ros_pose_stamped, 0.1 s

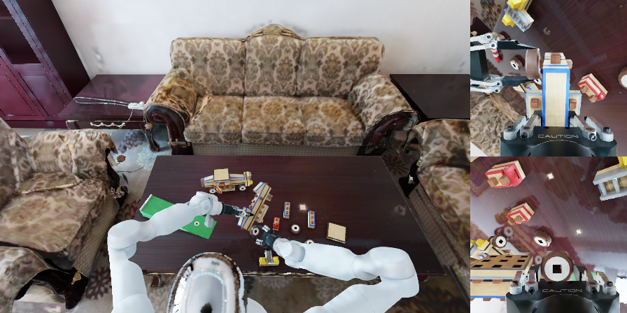R 510 -112 123, 62 52 -58, -78 47 -42, 51. L 587 -89 160, 18 -82 -54, 63 52 -58, 31. Camera -81 -59 1262, 70 4 -71, 3 -100 -3
right_pose: {position: {x: 0.5102, y: -0.1118, z: 0.1228}, orientation: {x: -0.514, y: 0.725, z: 0.037, w: 0.457}}
right_gripper: {position: 0.0511}
left_pose: {position: {x: 0.5870, y: -0.0886, z: 0.1597}, orientation: {x: 0.257, y: 0.839, z: -0.419, w: 0.235}}
left_gripper: {position: 0.0313}

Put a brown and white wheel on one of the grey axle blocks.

right_pose: {position: {x: 0.5110, y: -0.1107, z: 0.1226}, orientation: {x: -0.514, y: 0.725, z: 0.038, w: 0.458}}
right_gripper: {position: 0.0104}
left_pose: {position: {x: 0.5853, y: -0.0905, z: 0.1606}, orientation: {x: 0.258, y: 0.838, z: -0.420, w: 0.234}}
left_gripper: {position: 0.0000}
